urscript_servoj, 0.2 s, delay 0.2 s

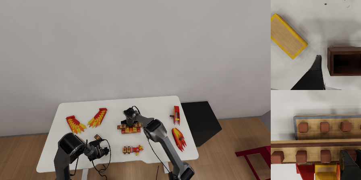R joints 34 141 -103 -2 53 34, 390 -39 58, 1 1 -100, 2 -100 -1, 13. L joints -41 115 -24 -63 -16 9, 199 195 38, 24 6 -97, 23 -97 0, 72. Camera -61 -56 1073, 63 -4 -77, -8 -100 -1
servoj([0.5954, 2.4626, -1.8029, -0.0323, 0.9252, 0.5882]) # right
rq_move(221) # right
servoj([-0.7143, 2.0117, -0.4133, -1.1075, -0.2732, 0.1501]) # left
rq_move(71) # left

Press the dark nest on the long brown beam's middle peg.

servoj([0.5956, 2.4733, -1.8001, -0.0317, 0.9194, 0.5906]) # right
rq_move(255) # right
servoj([-0.7134, 2.0097, -0.4094, -1.0841, -0.2890, 0.1264]) # left
